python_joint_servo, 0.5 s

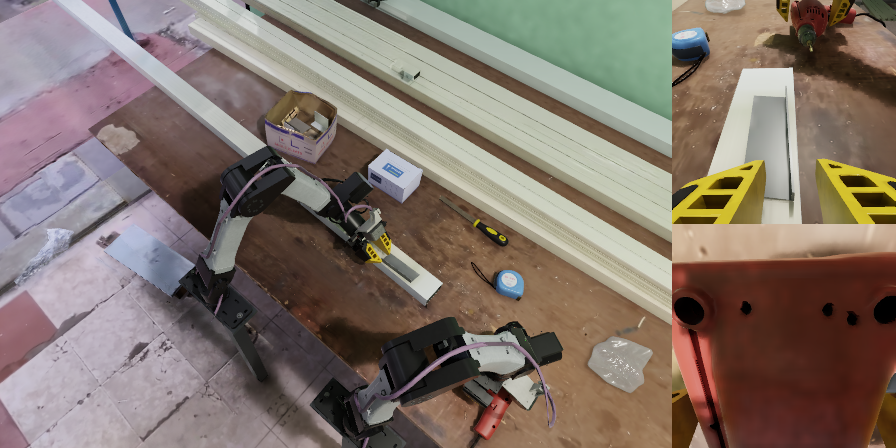R joints -32 101 59 -42 -4 57, 275 -390 34, 13 0 -99, -99 -2 -13, 94. L joints -16 118 60 -1 65 55, 342 -28 67, -4 -93 -37, -100 4 1, 28. Camera -152 -299 1107, 40 34 -85, 65 -76 0
right.servo_j([-0.565, 1.759, 1.025, -0.725, -0.073, 0.989])
right.gripper.move(0.094)
left.servo_j([-0.286, 2.053, 1.050, -0.012, 1.128, 0.957])
left.gripper.move(0.028)

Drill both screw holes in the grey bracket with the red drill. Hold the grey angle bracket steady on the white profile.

right.servo_j([-0.553, 1.757, 1.009, -0.706, -0.065, 0.990])
left.servo_j([-0.288, 2.059, 1.034, 0.014, 1.103, 0.940])
left.gripper.move(0.027)
